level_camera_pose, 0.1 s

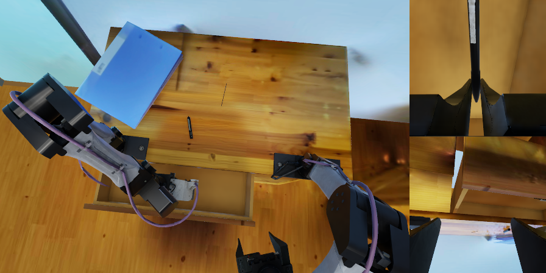R 144 722 -113, -7 93 37, -98 0 -19, 87. L -157 823 43, 21 98 -2, -10 0 -99, 10. Camera 768, 0 97 26, 100 0 0
R536680222493593537402500481087 L461706261521598498490500401010

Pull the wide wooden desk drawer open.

L461711262519598499490501400000
